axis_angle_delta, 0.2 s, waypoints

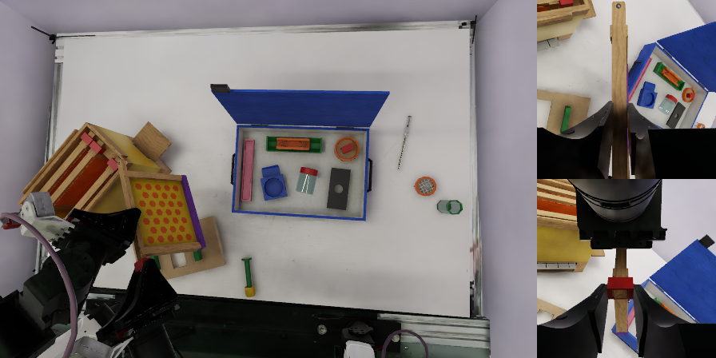R 193 90 340, 87 50 -7, 47 -75 46, 25. L 286 134 317, 75 6 -66, 47 -75 46, 14. Camera 327 -194 896, 5 13 -99, 4 -99 -13

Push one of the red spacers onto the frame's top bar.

right position: 2.2 0.7 -0.8; rotation: 0.34 -0.76 0.56 2.5; gripper: 0.0
left position: 0.0 0.0 0.1; rotation: -0.15 0.95 0.26 0.3; gripper: 0.0
